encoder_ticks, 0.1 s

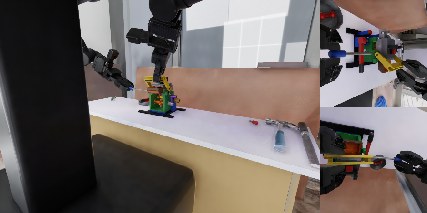R joints -13 -53 89 -135 38 53 3, 235 -36 177, 56 49 -67, 72 11 68, 21. L joints -35 56 -94 -65 34 -42 -34, 270 183 105, 7 -85 -52, -100 -7 -1, 16. Camera -368 -459 231, 80 55 -25, 57 -82 0
1900,1442,3056,506,2477,2655,2082,21,1655,2688,974,1306,2439,1572,1665,16

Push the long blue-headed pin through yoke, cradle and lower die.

1914,1415,3021,536,2411,2567,2017,0,1655,2688,974,1306,2439,1572,1665,0
